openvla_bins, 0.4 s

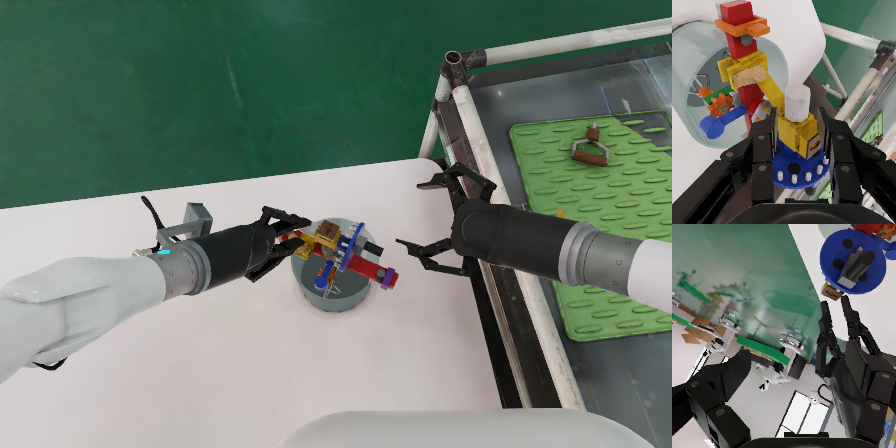R 103 -14 745, -67 -20 72, -25 97 4, 75. L -57 13 871, 53 -18 83, 31 -87 -38, 32. Camera 1037, 0 -40 -92

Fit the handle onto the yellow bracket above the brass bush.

167 110 122 167 157 94 200 128 128 128 128 128 128 87
